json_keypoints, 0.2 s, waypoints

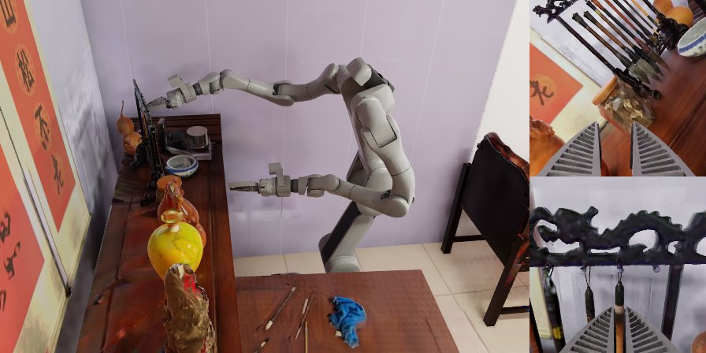R 856 -340 568, 95 20 -25, 21 -98 -1, 9. L 489 26 382, 98 -19 -8, -18 -62 -76, 36. Camera 517 1572 1486, -8 -82 -56, -99 10 0
{"right": {"points": [743.0, -364.2, 597.9, 853.5, -325.6, 567.6, 859.5, -353.9, 567.4]}, "left": {"points": [371.9, 48.4, 391.9, 484.2, 8.8, 360.6, 494.4, 43.3, 402.9]}}

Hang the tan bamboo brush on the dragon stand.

{"right": {"points": [743.4, -366.3, 598.3, 852.6, -321.8, 568.0, 861.2, -362.0, 567.8]}, "left": {"points": [371.8, 48.3, 391.8, 484.1, 8.5, 360.1, 494.5, 43.5, 403.1]}}
